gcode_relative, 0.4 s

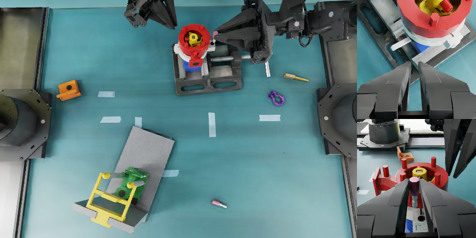R 173 -85 177, -8 100 -1, 100 8 -2, 9. L 229 24 136, -35 -55 -76, -86 50 3, 7. Camera -142 2 673, 23 2 -97, -1 -100 -2

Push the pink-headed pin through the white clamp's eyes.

T1 G91 G1 X3.0 Y-0.1 Z-9.6 A-0.1 B-0.1 C0.1 S0.0
T2 G91 G1 X0.0 Y0.0 Z0.0 A0.0 B0.0 C0.0 S6.8
